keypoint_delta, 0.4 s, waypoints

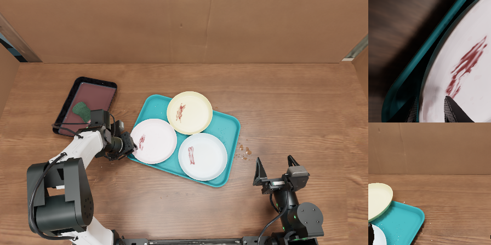R 278 664 172, -8 12 99, 100 3 8, 94. L -182 835 258, 39 91 15, 83 -42 36, 23. Camera 859, 1 91 40, 100 -1 0

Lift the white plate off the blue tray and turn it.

R496436508500503494471565488 L498503499479512491517491507
